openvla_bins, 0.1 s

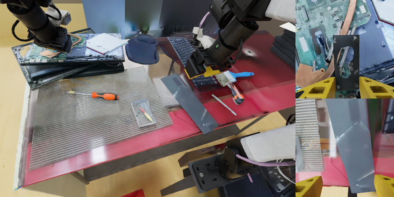R 166 -78 478, -26 47 84, 91 -16 37, 60. L -298 -172 506, -11 19 98, 98 19 7, 27. Camera 463, 13 -60 -79

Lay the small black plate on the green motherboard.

128 128 128 128 128 128 162 122 122 132 132 123 118 63
